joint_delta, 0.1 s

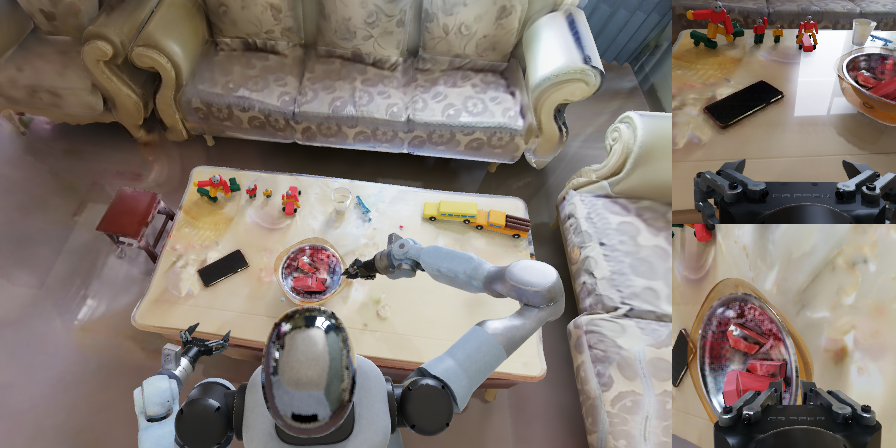R joints -138 -36 80 104 165 -21 19, 456 -91 100, 16 58 -80, -23 -77 -60, 19. L joints 112 -78 -71 -136 -18 34 40, 287 322 120, 76 -23 -60, -26 -96 4, 103. Camera -102 -27 1331, 53 -3 -85, -3 -100 1

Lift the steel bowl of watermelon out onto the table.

R464504541491489498516499
